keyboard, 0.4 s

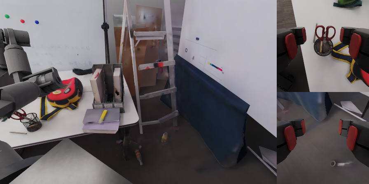R 681 946 279, 40 65 65, 85 0 -52, 106. L -759 540 601, -38 92 2, -2 -4 100, 106. Base. Head 31 35. Camera 731, 0 57 82, 100 0 0

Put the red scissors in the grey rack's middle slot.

L> a5 f38 w11 i1 e1 l2
